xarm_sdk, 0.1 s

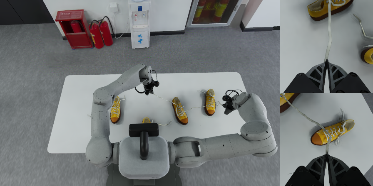R 352 -563 204, 35 4 -94, 77 -59 26, 3. L 483 -75 166, -8 -27 -96, -97 25 1, 3. Camera -129 1 1268, 49 2 -87, -1 -100 -2
right.set_servo_cartesian([352.0, -563.0, 204.1, 164.4, -13.5, 56.1])
right.set_gripper_position(28)
left.set_servo_cartesian([483.0, -74.6, 165.7, 179.6, -16.4, -104.5])
left.set_gripper_position(31)

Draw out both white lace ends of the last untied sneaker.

right.set_servo_cartesian([350.6, -569.7, 200.3, 164.6, -12.9, 57.5])
right.set_gripper_position(0)
left.set_servo_cartesian([484.8, -69.9, 161.8, 179.7, -16.2, -104.4])
left.set_gripper_position(0)
